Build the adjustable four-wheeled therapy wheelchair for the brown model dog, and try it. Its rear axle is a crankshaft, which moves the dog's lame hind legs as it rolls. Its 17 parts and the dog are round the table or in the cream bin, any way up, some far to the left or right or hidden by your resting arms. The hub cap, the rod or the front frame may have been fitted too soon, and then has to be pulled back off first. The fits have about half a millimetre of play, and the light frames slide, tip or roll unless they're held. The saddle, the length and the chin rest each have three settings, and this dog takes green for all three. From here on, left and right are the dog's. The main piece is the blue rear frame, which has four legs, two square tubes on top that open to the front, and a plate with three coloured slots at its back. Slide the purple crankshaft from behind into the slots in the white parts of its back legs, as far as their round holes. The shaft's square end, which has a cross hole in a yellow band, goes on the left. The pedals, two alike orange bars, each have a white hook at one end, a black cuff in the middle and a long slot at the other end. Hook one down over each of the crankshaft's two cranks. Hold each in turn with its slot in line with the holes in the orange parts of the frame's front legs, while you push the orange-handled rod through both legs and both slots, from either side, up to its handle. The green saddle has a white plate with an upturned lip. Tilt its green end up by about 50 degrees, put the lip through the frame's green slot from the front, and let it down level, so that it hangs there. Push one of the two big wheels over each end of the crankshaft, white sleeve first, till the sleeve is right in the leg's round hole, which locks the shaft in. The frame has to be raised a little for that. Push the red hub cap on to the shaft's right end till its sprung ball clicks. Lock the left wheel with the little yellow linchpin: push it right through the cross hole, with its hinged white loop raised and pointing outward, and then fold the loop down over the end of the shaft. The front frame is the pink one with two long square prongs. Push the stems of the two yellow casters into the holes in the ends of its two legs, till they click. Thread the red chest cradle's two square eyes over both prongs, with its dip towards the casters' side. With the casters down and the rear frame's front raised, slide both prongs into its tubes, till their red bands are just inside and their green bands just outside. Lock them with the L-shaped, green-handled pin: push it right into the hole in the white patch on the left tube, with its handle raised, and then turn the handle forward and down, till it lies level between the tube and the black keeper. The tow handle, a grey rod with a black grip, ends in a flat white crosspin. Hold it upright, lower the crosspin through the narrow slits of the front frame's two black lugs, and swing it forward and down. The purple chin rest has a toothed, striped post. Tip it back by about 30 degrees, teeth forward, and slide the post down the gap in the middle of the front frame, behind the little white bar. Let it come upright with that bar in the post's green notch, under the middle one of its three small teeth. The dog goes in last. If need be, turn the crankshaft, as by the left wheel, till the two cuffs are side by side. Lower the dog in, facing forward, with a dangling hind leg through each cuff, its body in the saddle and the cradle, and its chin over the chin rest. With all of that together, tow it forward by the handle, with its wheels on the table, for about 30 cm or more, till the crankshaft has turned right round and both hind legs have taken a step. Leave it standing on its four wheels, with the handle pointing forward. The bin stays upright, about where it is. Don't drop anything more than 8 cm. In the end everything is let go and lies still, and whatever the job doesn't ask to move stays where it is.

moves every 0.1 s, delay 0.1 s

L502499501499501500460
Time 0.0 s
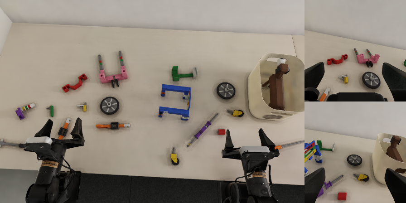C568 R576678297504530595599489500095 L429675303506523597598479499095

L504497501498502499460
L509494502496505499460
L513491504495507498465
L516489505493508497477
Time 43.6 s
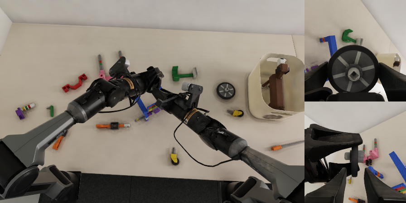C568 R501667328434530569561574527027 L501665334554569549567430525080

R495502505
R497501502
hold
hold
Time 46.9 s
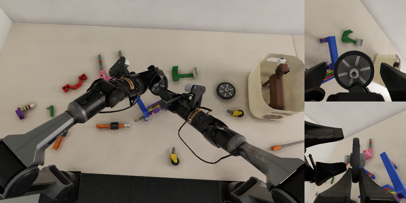C568 R507675330434531568565570531010 L501665334553569549567430525088

R493521496512482483491
R491520500517479479491
R495517507521479478491
R513507522522487480491 L498498498
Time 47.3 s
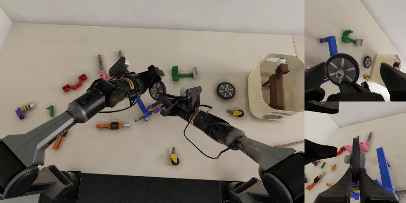C568 R506684329428537558569549554010 L501665334553569549567430525088

R528499533522494483491 L497496497
R544493540520502486491 L494491494
R552490542519507488491 L491486491
R560489539517511489491 L487480489501500500500
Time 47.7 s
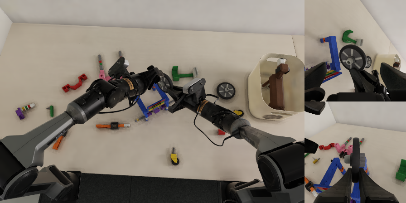C568 R519684341433536565574524563010 L500664333553568550567430525088

R564488537515513490491 L484478489503500501500
R569492532513515489491 L480469498512502504460
R571496528511516489491 L476462507520504507460
R550522511502511489491 L473464514530507511460
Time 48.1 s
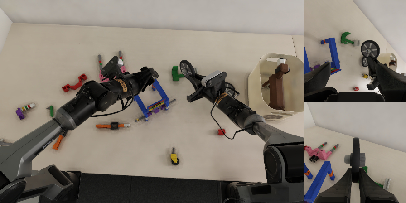C568 R542682352449533579585505553010 L495655331553565555569430517054

R528546496494507490491 L471468517536509514467
R509557484488502492491 L476474513539512517480
R500557478487500493491 L481478508539513518493
R497541481490499495491 L488483499538517518500
